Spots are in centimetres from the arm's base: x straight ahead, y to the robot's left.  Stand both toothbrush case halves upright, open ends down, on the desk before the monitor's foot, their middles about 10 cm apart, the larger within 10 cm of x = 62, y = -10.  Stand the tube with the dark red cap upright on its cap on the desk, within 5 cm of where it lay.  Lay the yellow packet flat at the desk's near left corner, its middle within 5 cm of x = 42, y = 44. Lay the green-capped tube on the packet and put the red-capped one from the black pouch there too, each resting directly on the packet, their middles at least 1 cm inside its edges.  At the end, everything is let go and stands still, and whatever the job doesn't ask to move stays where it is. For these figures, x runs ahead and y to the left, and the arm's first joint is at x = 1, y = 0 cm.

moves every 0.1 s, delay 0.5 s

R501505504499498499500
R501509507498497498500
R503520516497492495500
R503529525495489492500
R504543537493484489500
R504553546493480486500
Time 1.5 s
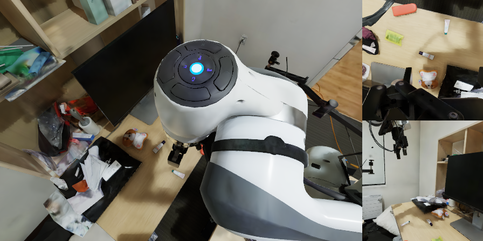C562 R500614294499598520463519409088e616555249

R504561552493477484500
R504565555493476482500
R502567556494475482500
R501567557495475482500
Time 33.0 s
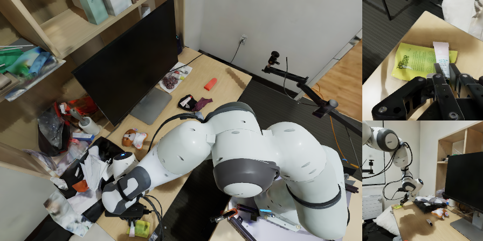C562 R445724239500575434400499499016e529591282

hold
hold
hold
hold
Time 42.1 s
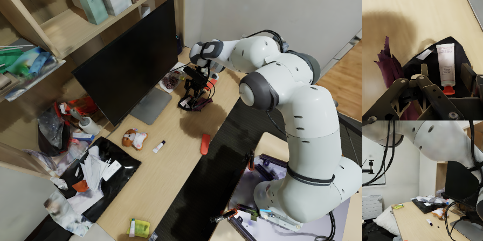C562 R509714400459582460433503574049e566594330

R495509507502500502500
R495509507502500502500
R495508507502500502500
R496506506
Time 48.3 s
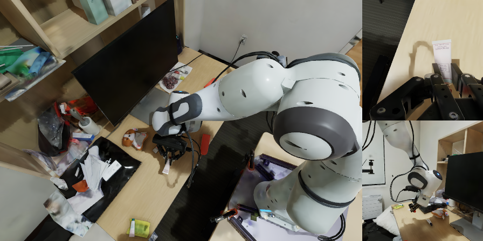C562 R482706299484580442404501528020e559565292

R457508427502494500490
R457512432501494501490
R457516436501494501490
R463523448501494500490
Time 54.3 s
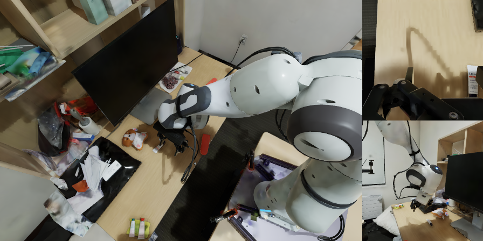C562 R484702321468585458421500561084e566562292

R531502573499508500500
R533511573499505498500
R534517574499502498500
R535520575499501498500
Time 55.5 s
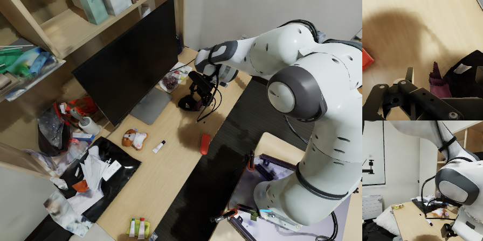C562 R519703387460587473444500583084e572573314

R537523579501497499500
R535524576500497499500
R533525574500498498500
R526525564
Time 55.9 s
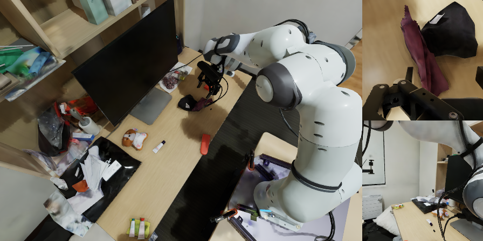C562 R531708410461589476446500584084e573584326

R520525555500498498500
R510522540
R503519528
R497513516
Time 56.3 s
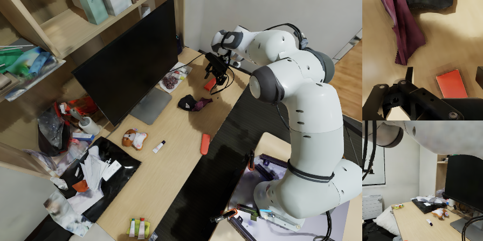C562 R543712428462590477447499585084e577598336

R494507509
R493503504
R493500501
R494499499
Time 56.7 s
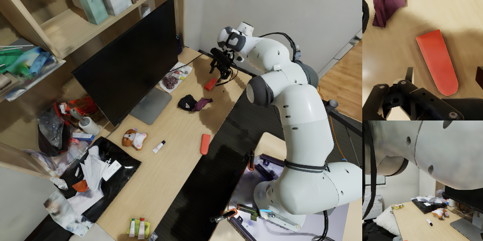C562 R552718444463590478448500586084e583618344

R494500498
R496500499
R497501500e498502500
R499500500e498499500
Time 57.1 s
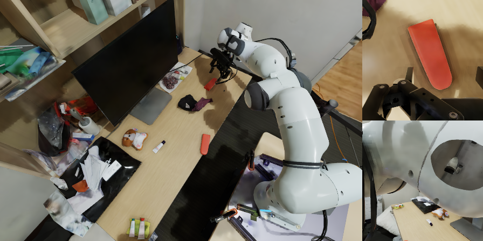C562 R551720447464591478448499585084e584627346

Re498496500
hold
hold
hold
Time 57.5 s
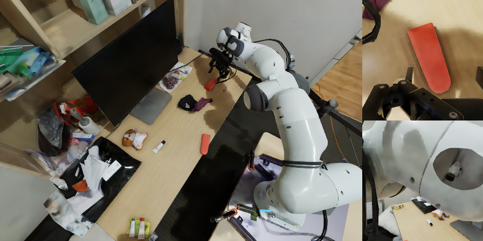C562 R550720447464590477446500584084e584629346

hold
hold
hold
R499502497
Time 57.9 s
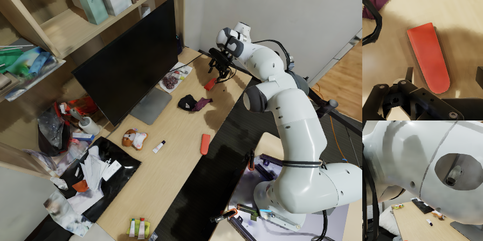C562 R550720447464590477446500584084e585630346

R499504496500501500500
R498507494
R497508494
R497506495
R497505496
R497505496502501501500
R498503497
R498504497
R498505498
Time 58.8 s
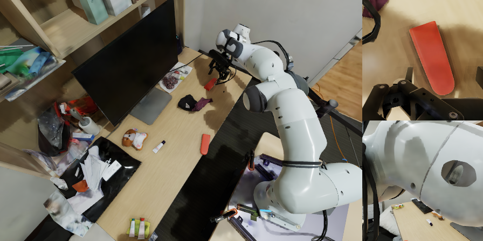C562 R550723445465591476446502584084e584630346

R498504499
R498505500
R498507500
R497506501
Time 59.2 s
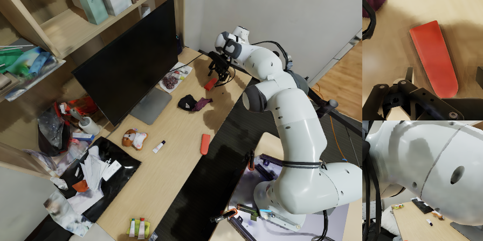C562 R550725445465591476447502585084e583629346

R497509501
R496510502
R496510502502499502500
R496512503502499502500
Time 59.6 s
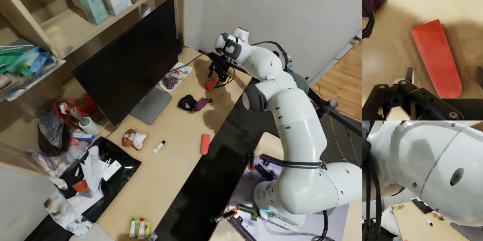C562 R550727444465591476448502585084e583629346

R496513504503499502500
R496511505503499502500
R496512506503499502500
R495512506503499502500
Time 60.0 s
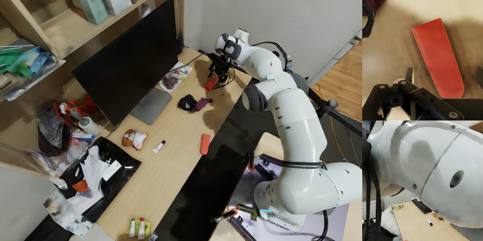C562 R550728443465591476448503585084e583629346

R495511507504499502500
R496513506503499502500
R496515506503499502500
R500500500500500500500
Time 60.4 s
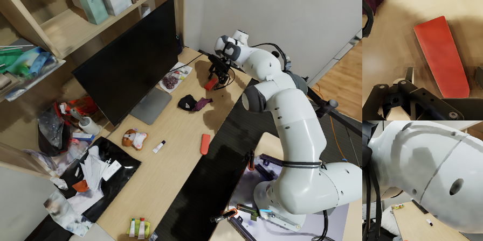C562 R551730443465591475448504585084e583630346

R500500500
hold
hold
hold
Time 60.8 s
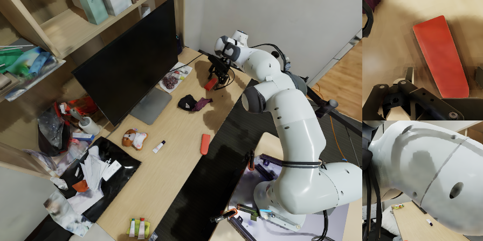C562 R550730443465591476448503585084e583631346

hold
R498496501502500501500
R498492501503500502500
R498492501503500502493
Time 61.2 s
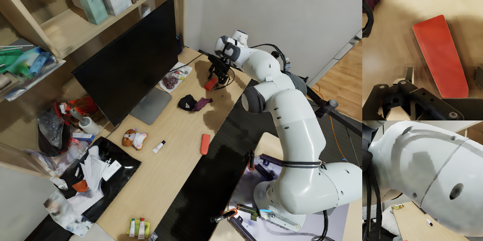C562 R551730443466591475448503585084e583631346

R499493500503500502493
R499495499502499502495
R499497499502499502500
R499498499502499502500
R499498499502499502500
R500498498
R500500496
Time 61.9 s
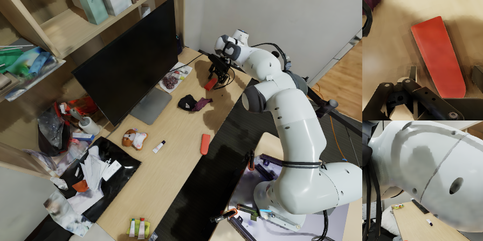C562 R550729444465591476449502586077e583629346

R500502496
R500503496
R500503498500500500460
R500502500500500500460
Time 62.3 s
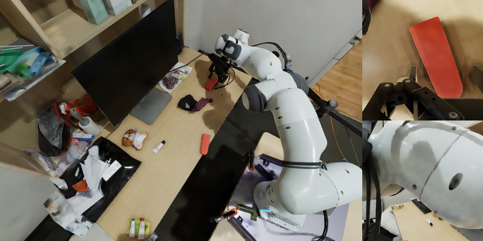C562 R550728444464591478448500586076e583628346

R499500501500500500460
R499499502500500500460
R499499502500500500460
R499500501500500500463
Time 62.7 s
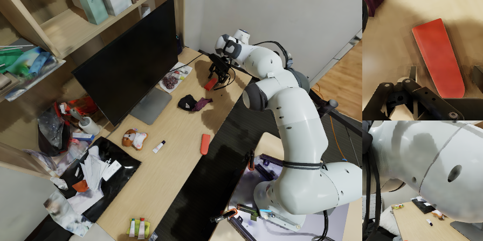C562 R550728443464590478448500585075e582626345

R499500501500500500472
R499500501500500500472
R500500501500500500472
hold
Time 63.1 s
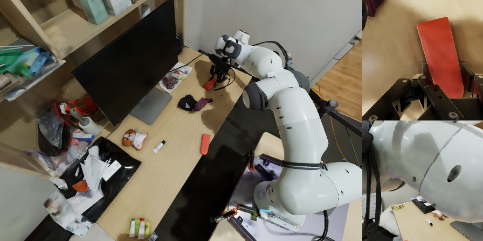C562 R550728443464590478448500585037e582625345

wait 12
R500497499500499499490
R499492498501498498490
R498484489502496496490
R497476480503494495490
R495466463504492493490
R495458447505491491490
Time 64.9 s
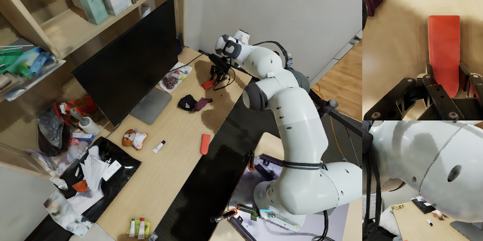C562 R550728443464591478448500585037e582625345

R494454428505491491490
R495452412505491491490
R498456395503491491490
R505467378501492491490
R511479367499492491490
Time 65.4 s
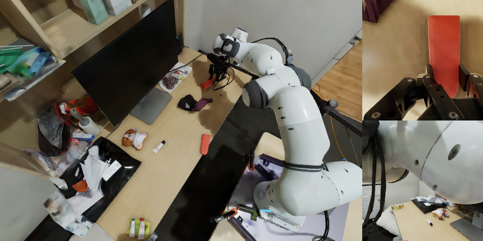C562 R548724441467592479444499583037e579617343

R515486363498493491490
R512492370501492490490
R504487387505493489490
R490483411511492488490
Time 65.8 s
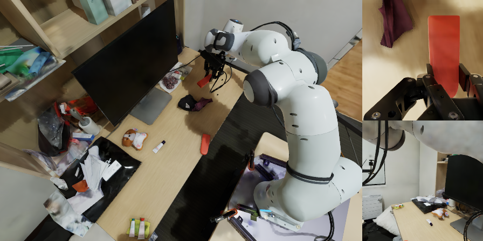C562 R538703429476596488436494576037e571591329

R480482427515491487490
R472489443519490486490
R467497454521490485490
R464503462523489485490
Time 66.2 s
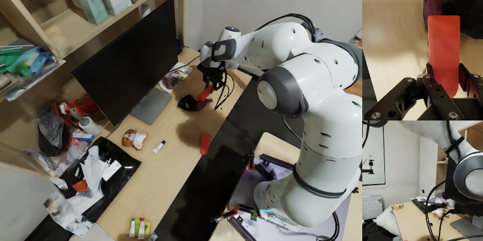C562 R538701399487598486429501570037e569571311

R463507467524489486490
R462508470524489487490
R461509473525489487490
R460510476525488487490
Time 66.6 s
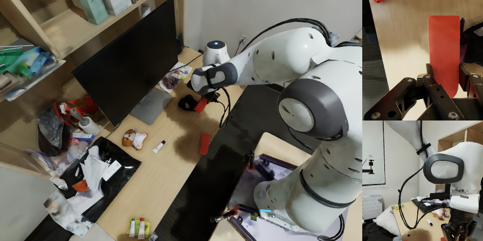C562 R530697384502600499422502563037e569563298

R458512478525488488490
R457513480526488488490
R457511483527489487490
R456510485528489488490
